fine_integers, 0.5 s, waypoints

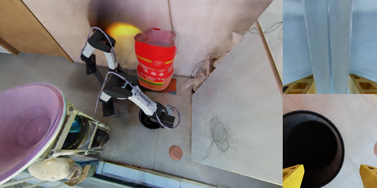R 288 -471 255, 33 4 -94, 13 -99 0, 73. L 152 5 136, -1 1 -100, 61 -79 -1, 36. Camera 103 -595 1050, 17 41 -90, 88 -47 -5
28824,-47103,25544,-30683,-2072,-5303,7300,15185,532,13559,-29672,-10048,139,3569

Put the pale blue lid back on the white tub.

28844,-47131,25541,-30694,-2096,-5323,7331,14950,613,13784,-29561,-10011,189,7319
